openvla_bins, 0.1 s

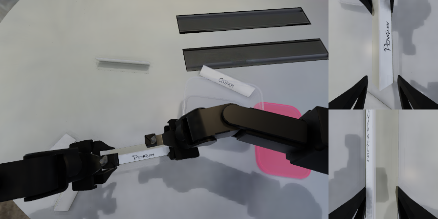R 15 110 506, -40 43 81, -19 -90 39, 43. L -138 129 447, 48 9 87, 18 97 -19, 47. Camera 562, 2 -39 -92

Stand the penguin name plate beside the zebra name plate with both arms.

128 127 126 128 128 128 0 128 128 131 122 127 127 153
